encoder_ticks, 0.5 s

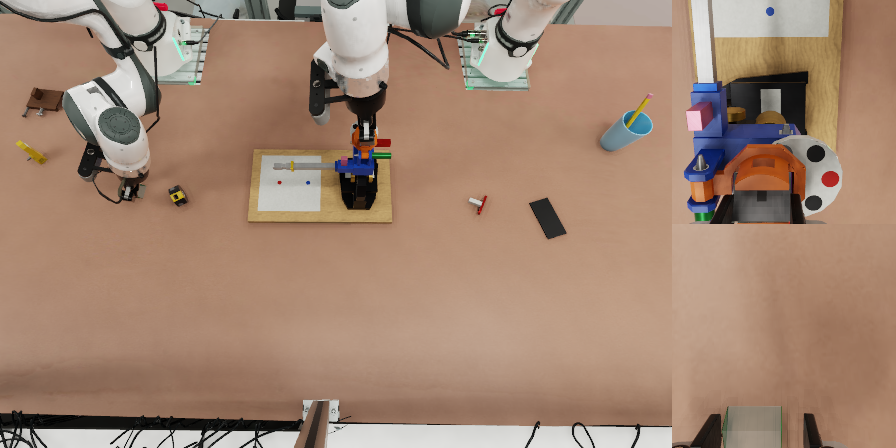R joints 20 19 -11 -142 -38 147 138, 430 -526 27, -6 -41 -91, -99 10 2, 54. L joints 72 -38 -106 -100 -30 103 62, 408 92 269, -2 14 -99, -100 1 2, 38. Camera 840 27 936, -32 0 -95, -1 100 0
2275,2259,1917,435,1617,3722,3618,54,2862,1621,844,913,1709,3215,2758,38

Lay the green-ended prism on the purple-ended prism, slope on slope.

2278,2276,1913,448,1598,3725,3635,54,2859,1622,844,906,1707,3219,2758,0
